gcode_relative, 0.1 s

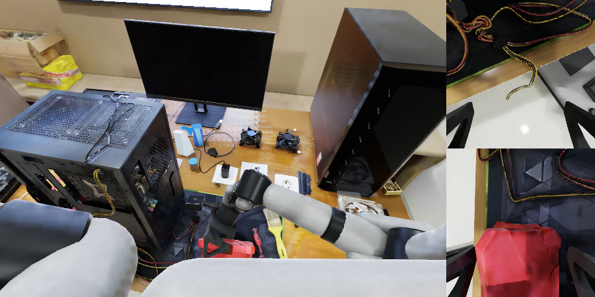R 304 93 78, -34 44 -83, 90 -11 -42, 90. L 184 398 92, 42 -29 -86, -57 -82 0, 88. Base. Camera 64 57 689, 70 0 -72, 1 -100 0

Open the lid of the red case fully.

T1 G91 G1 X0.3 Y-0.2 Z-0.7 A-0.9 B-4.3 C0.2 S89.9
T2 G91 G1 X0.0 Y0.0 Z0.0 A0.0 B0.0 C0.0 S90.0
